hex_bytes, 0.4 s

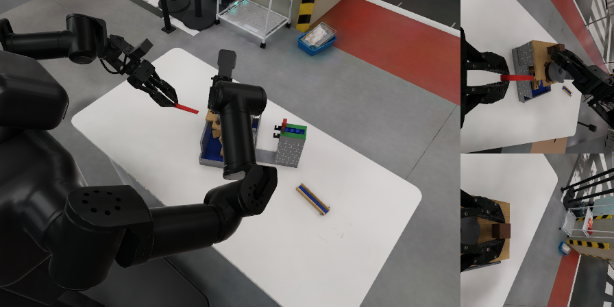R 0 807 790, 14 71 69, 98 0 -20, 33. L -197 813 763, 68 68 -27, -36 -1 -93, 13. Camera 976, -1 83 56, 100 1 0

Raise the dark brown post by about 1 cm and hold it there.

80480B8037F6807800C079155C294590780E6F6FFF
